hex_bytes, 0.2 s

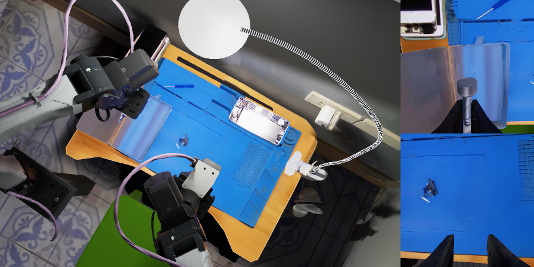R -11 867 23, 20 83 51, 87 9 -48, 28. L -159 837 211, 10 98 15, 86 0 -52, 6. Camera 975, 0 99 15, 100 0 0

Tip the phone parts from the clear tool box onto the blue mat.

8248A17E580D80F7FAB177D58A386D7F87FF801FFF
